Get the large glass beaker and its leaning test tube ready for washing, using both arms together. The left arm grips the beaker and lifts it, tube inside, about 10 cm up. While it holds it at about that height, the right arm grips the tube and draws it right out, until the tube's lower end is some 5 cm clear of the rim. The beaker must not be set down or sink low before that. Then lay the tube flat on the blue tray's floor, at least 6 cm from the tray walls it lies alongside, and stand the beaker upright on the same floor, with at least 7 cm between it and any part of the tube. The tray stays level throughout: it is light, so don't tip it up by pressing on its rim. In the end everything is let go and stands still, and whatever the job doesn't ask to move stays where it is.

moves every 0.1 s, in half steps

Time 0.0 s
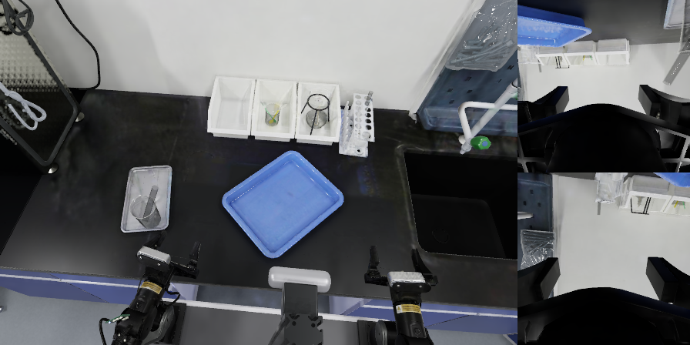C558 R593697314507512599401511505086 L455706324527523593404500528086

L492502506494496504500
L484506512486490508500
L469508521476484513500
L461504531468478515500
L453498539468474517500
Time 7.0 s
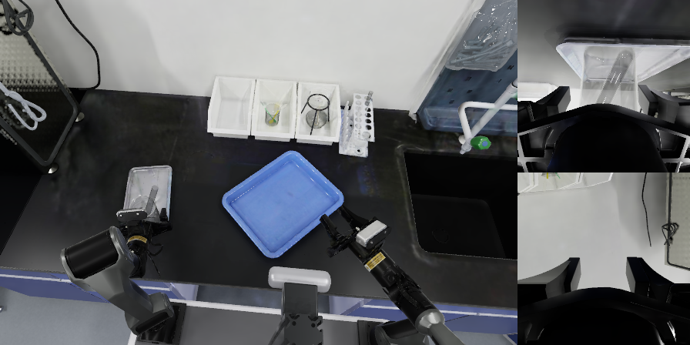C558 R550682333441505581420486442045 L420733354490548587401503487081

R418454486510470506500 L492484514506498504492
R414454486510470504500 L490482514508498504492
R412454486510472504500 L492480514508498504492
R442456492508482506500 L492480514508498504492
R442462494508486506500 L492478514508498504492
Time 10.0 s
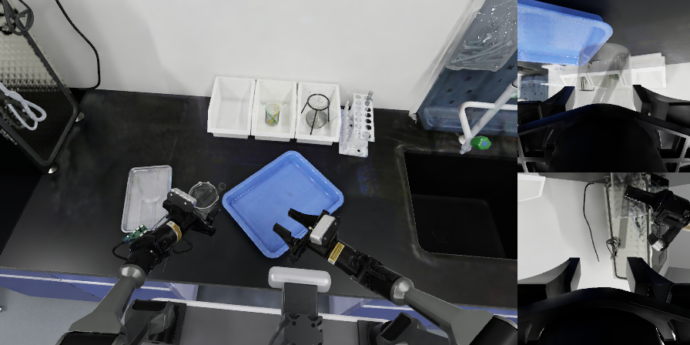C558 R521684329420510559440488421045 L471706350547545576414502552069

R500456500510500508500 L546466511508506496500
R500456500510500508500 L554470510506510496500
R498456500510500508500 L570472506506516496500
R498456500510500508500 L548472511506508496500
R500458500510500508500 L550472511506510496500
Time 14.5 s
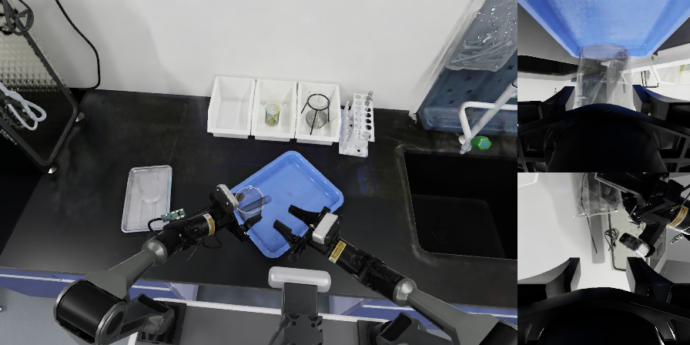C558 R520679329420505559441489420045 L501704346573543553440502580069

L498482506504498498500
L498482506
L498482506
L498482504
L498482504504498498500
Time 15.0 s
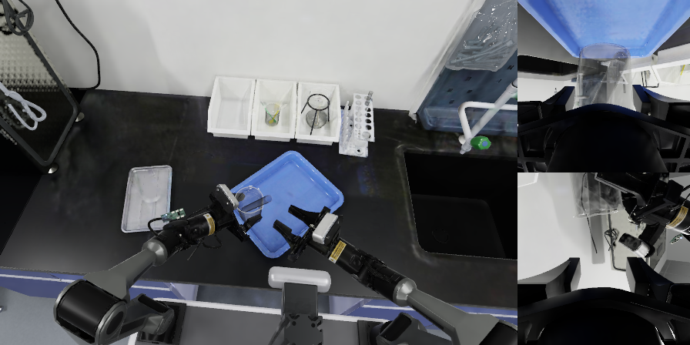C558 R520679329420505559441489420045 L502704346573543553440502580069

L498482506504498498500
L498482506504498498500
L498482506506496496500
R490508516504502500500 L498482506506496496500
R479516529506502498500 L498484504504498498500
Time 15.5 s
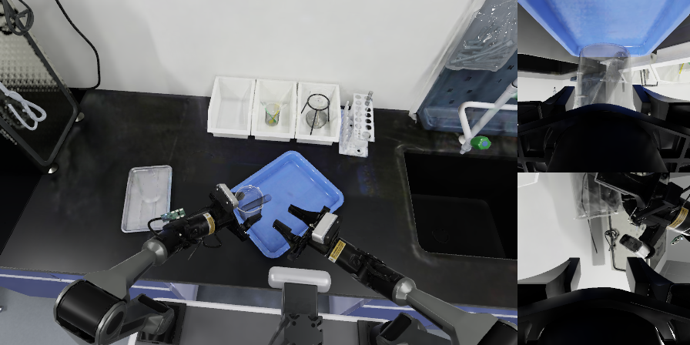C558 R520679330420505560440490421045 L501704346573543554440502580069

R465520545510502496500 L498486504
R455516553512502496500 L498486502
R447504549510502498500 L498484504
R443494544508500500500 L498484504
R451490531506500502500 L500484504504498498500
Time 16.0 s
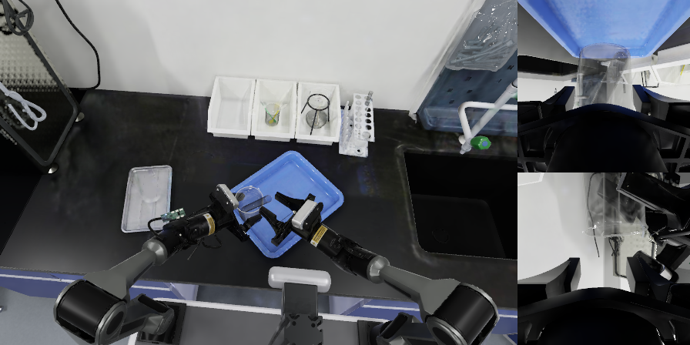C558 R511682341421506562438496421045 L501704346573543553440502580069

R461490521506500504500 L500484504504498498500
R476492509504500502494 L498482506506496498500
R486492502504498502494 L498482506504496496500
R492490496504498504489 L496484506504496496500
R494492494502498502489 L498484504
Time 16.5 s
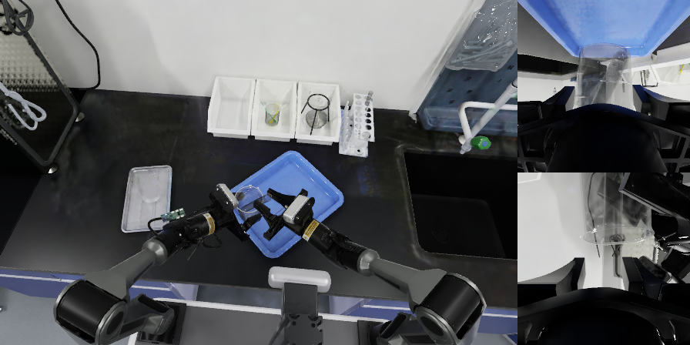C558 R508683343422505562438496422033 L501704346573543554440502580069

R496490492504498502489 L498484504
R496490494504498502489 L498486504
R496490494502498502489 L498486504
R496490494502498502489 L498486504
R496492494502498502489 L498486504
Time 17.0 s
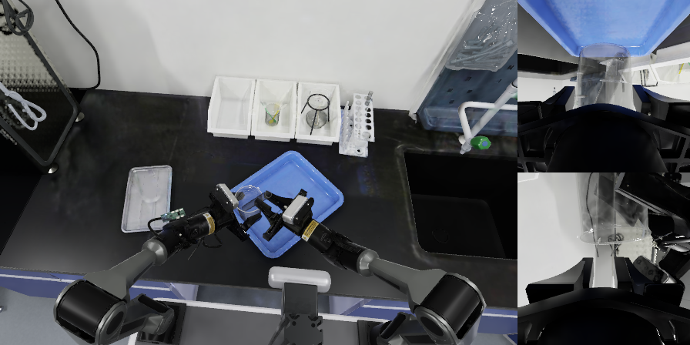C558 R507682343421505562438496421019 L501704346572543554440502580069

R498492494504498502490 L498486502
R498492494504498502494 L498486502
R498492494502498502494 L498486502
R500466492502498502494 L498488502
R504438488502498504504 L498486502
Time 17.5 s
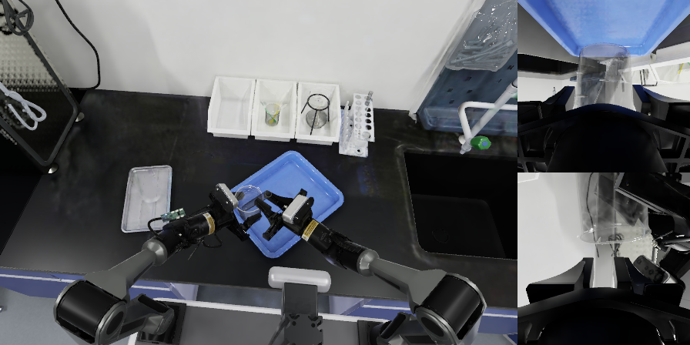C558 R507681343421506562438496422019 L501703346572543554439502580069

R510398484 L498488502
R515370480 L498488502
R519360479502498500500 L498488502
R521364479 L498488502
R522382483 L498488502
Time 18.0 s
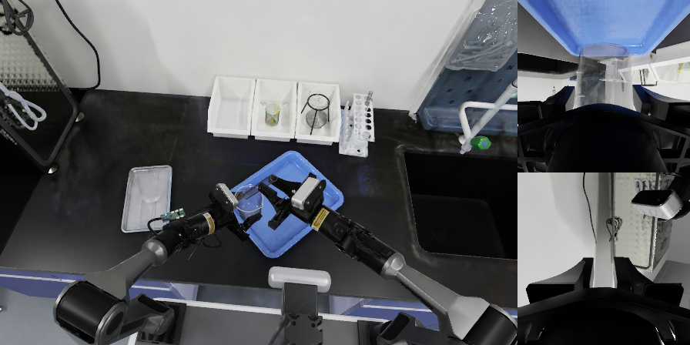C558 R509657340421504561439495421019 L501703346572542554439502579069

R522396487498502498500 L498488502
R522412493496506500500 L498490502
R526420499494508502500 L498492502
R536442509486516512500 L498494502
R547462521475524521500 L500496502
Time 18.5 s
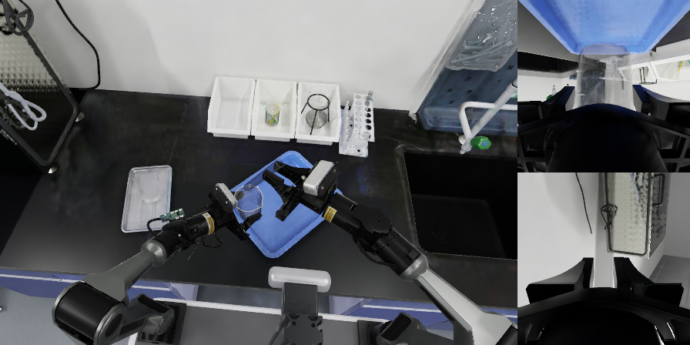C558 R511639337419503558442491419019 L501702346573542555439502579069

R553480533471530529500 L500496502
R559488544469534531500 L498496502
R561498552467536531500
R563508552463536531500
R561520554461536529500
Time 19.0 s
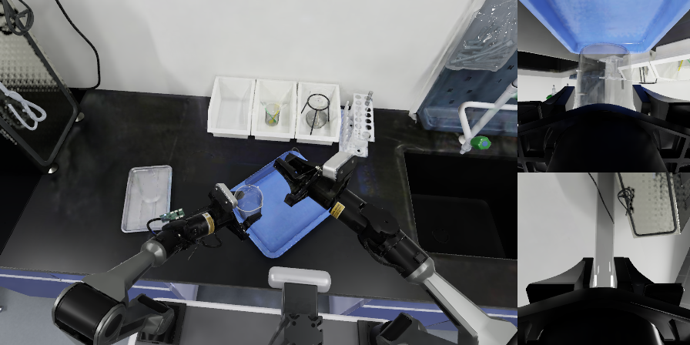C558 R518636342426500568437463432019 L501702346573541555439502579069

R561526554461536529500
R561534554461536527500
R561540554461536525500
R559548552461536523500
R557554552459536523500
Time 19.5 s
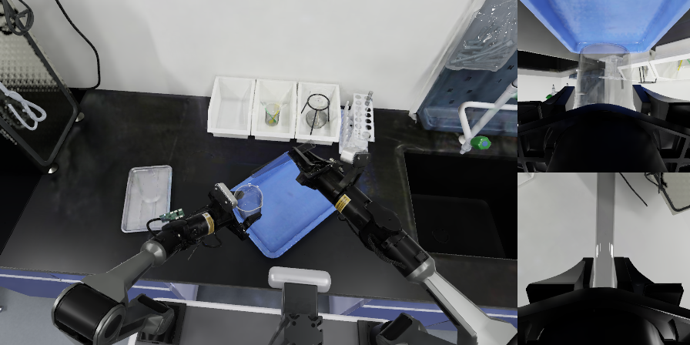C558 R527640349438503579438436454019 L501702346573541555439502579069

R555562552459534521500
R553568551457534519500
R551572547458532517500
R549576545458532515500
R545576539460530513500
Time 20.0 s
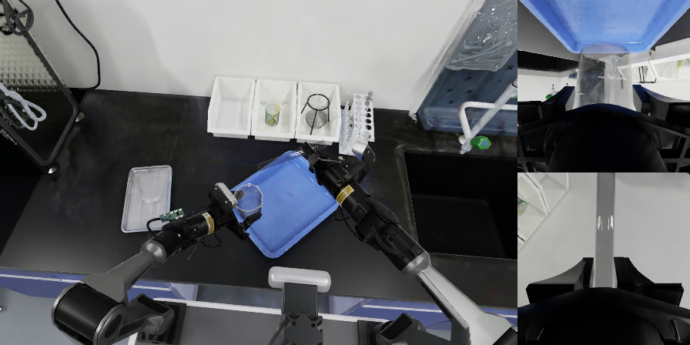C558 R535650358453516587447417486019 L501702347572541555439502579069

R541576535462528513500
R537574531462526515500
R537574529462524515500
R535574527462524515500
R531572523462524513500
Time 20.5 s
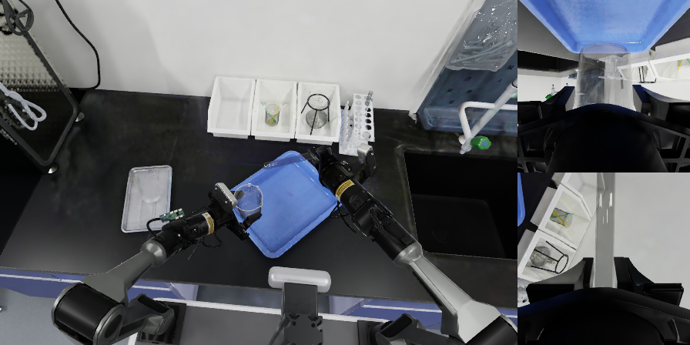C558 R542664363464534587460410518019 L501702347572541555439502579069

R527570519464522513500
R528568517464522515500
R526568515464522517500
R524568513464522517500
R520568511464522515500
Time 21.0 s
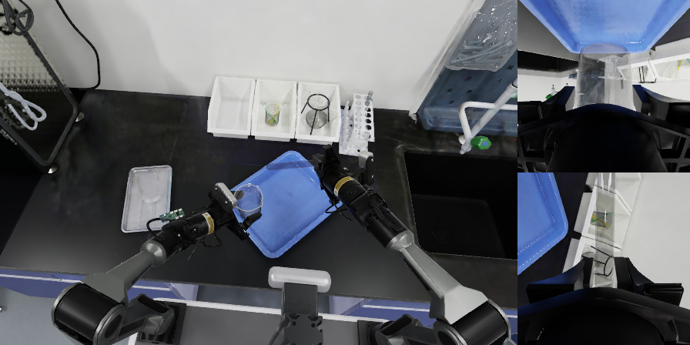C558 R546678366472551581479414547019 L501702347572541555439502579069

R518568509464520515500
R516568506464520517500
R514568502464520517500
R512568500464520517500
R510568498464520517500
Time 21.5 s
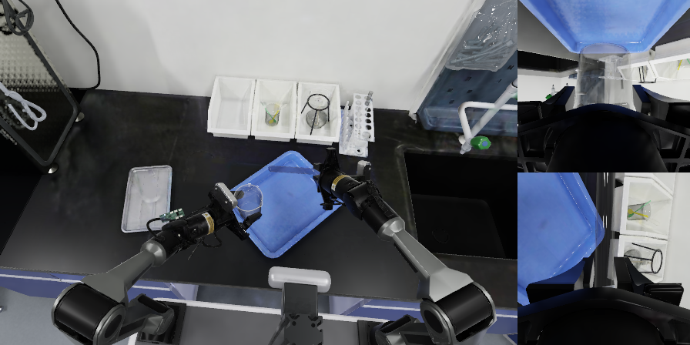C558 R548692367475567570501428569019 L501702347572541555439502579069

R508566496464520517500
R506566496463520519500
R504564494461518519500
R502564492461518521500
R500564490461518521500
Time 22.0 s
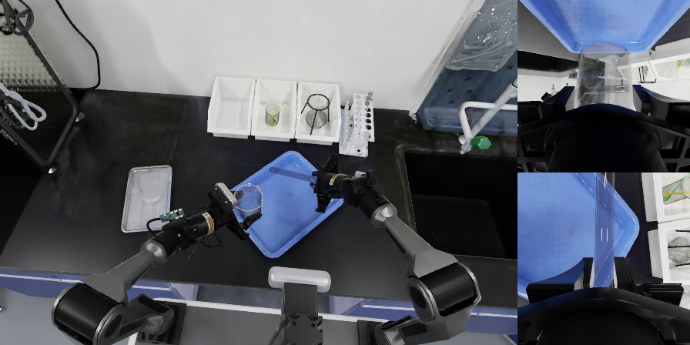C558 R548706368473578556523449583019 L501702347572541555439502579069

R496564490461518521500
R494564488459518521500
R492564488459518523500
R492564486459518525500
R490560486461516525500
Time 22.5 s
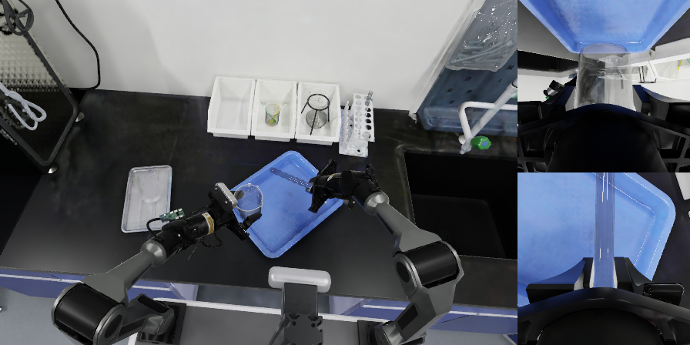C558 R548719369467585542543474586019 L501702347572541555439502579069

R493542482469510519500
R491534480474506515500
R491526480478504513500
R491524478478502513500
R491520476480500511500
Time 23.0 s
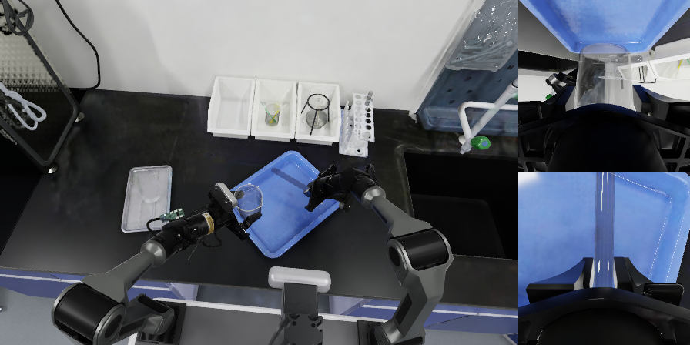C558 R547727370463586535553489584019 L501702347572541555439502579069

R491516474482498509500
R489512474484496508500
R489512474486496508500
R489512472486496508500
R489508472486496508500
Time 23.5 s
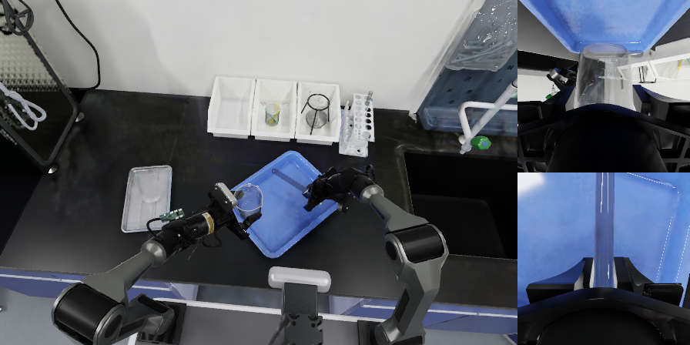C558 R547730371461586532556495582019 L501702347572541555439502579069

R491504472488496506500
R491500472490494504500
R491496472490494504500
R491494472490492504500
R491494472490492504500
R491494472492494504500
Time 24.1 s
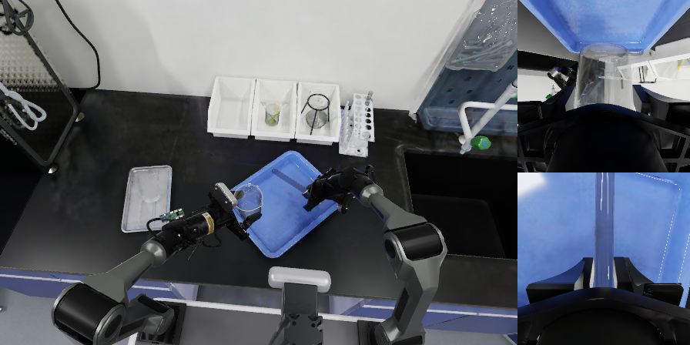C558 R547731371460586532557496582019 L501702347572541555439502579069

R491494470490492504500
R491494468490492504500
R491494468490492504500
R489494468490492504500
R489494468490492504500
R489494468490492504500
R489494468490492504500
R489494468490492504500
R491494472492494504500
R493494478494496502500
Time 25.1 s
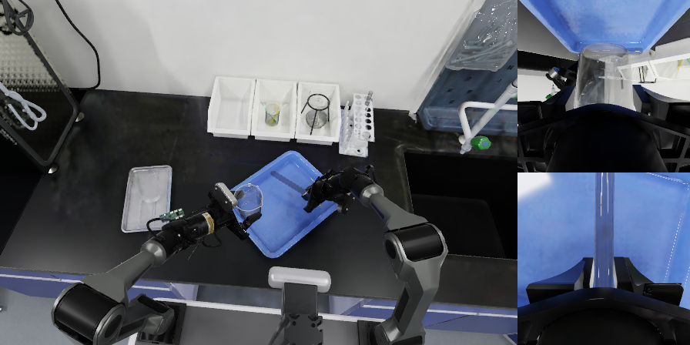C558 R546731369459586529555499583019 L501702347572541555439502579069

R496496484
R498500486
R498500486
R498502486
R498502488
R498502488
R498502486
R498502486
R498502488
R496524484494498500500
R497548480492498498500
R495572480490496498500
R493586482490498498500
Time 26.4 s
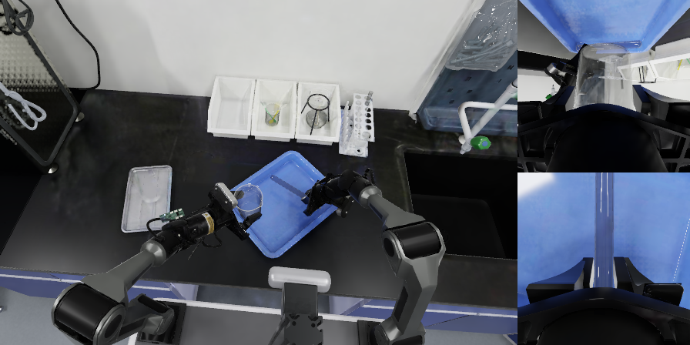C558 R546737367459587526555501584019 L501702347572541555439502579069

R494578484492498498500
R494564486494498498500
R494538488 L520514505502504500500
R494522490 L538526509502508500500
R494514488496498500525 L556544514502510500500
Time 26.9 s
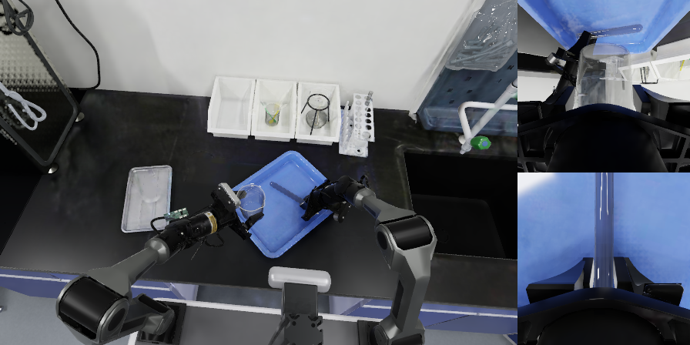C558 R546744367459588525555502583023 L504704348573542554440500580069

R494514486496498498525 L568552514502512498500
R494512486496498498516 L566546512502512498500
R496512486 L562548508502514498500
R496512486 L562552504502518496500
R498512486 L552544499504518496500
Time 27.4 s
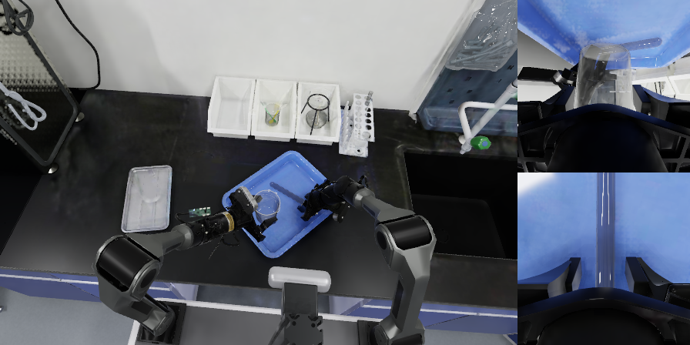C558 R546745367460588525555501583043 L514718350576545548446501584069

R498512486 L534544491504520496500
R498512486 L518544483504522496500
R498492486 L512542484504518496500
R500472488496498500500 L508538484504512496500
R500444494502498502500 L506530484504508494500
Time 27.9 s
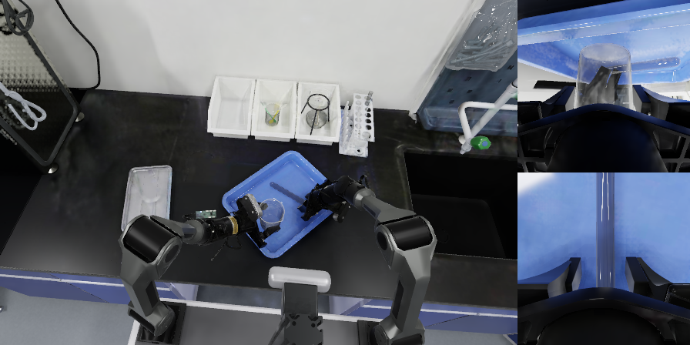C558 R546743367460588525556502583043 L517729349579546540455500589069

R498418498510496502500 L504520488504506494500
R498412504512496504500 L504512490504504492500
R498410510518498505500 L504500492502504492500
R496410512522498505500 L504492492502502492500
R496410514524500505500 L504490492502502494500
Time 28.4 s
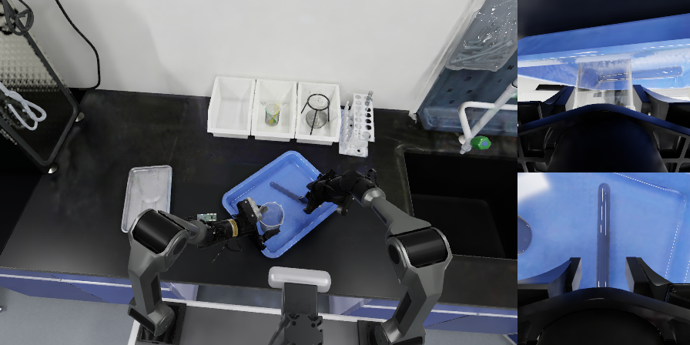C558 R545727368457584534554494584043 L518732348580546540455500590069

R494412516526500507500 L504490492502504494517
R491412518530500507500 L504490490502504494517
R491422518530500505500 L504490490502504494511
R492434516526502505500 L504492490502504494500
R494460510516502502500 L504492490502504494500
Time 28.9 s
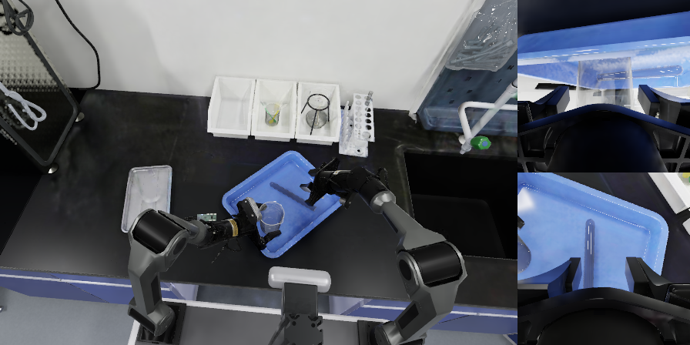C558 R544712371454575547555483582043 L518732348580545540455500589085

R496480506508502502500 L504492490502504496500
R498492504 L485492480500504498500
R498494504 L467492471498502500500
R498494504 L445480458498502502500
R498494504 L439466454498504502500
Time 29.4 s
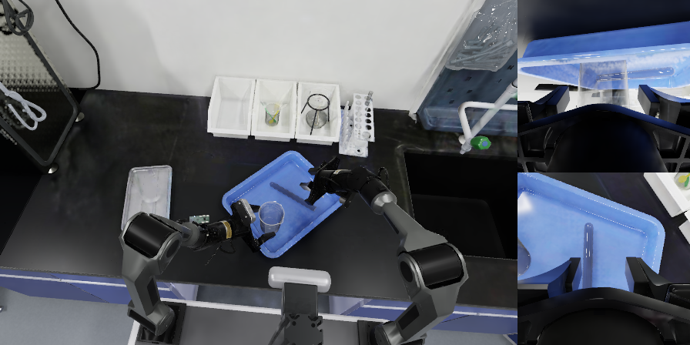C558 R544711372454575548555482582043 L512730346579546540454501589085

R498494504 L445466456
R498494504 L455466461496504502500
R498494504 L465470465
R498496502 L471474471
L477482473
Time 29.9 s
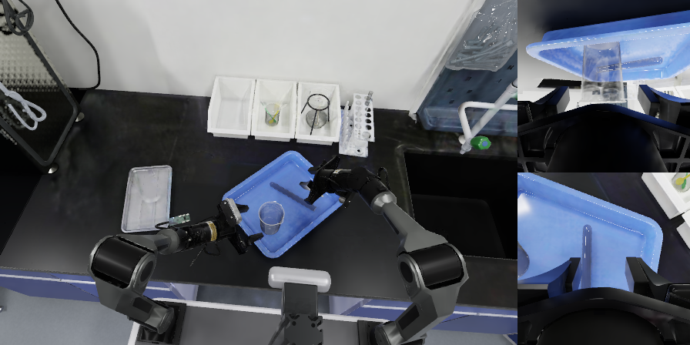C558 R543711372454574549555481581043 L503722342579547540455500589085

L483490476
L487494478
L489496480
L489496482494500500500
L486496484
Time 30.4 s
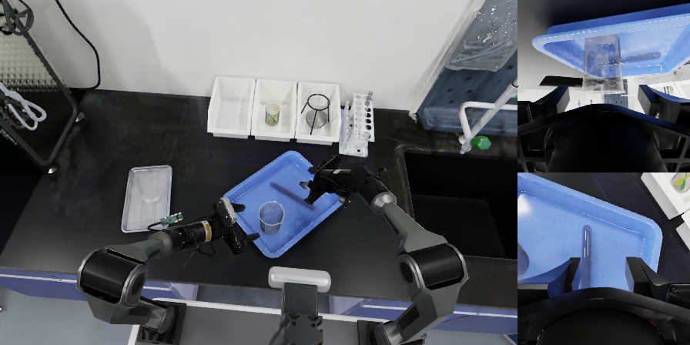C558 R543711372454574549555481581043 L501719341579546540455500589085

L486496484
L490502484
L494506486
L496510488
L496512490
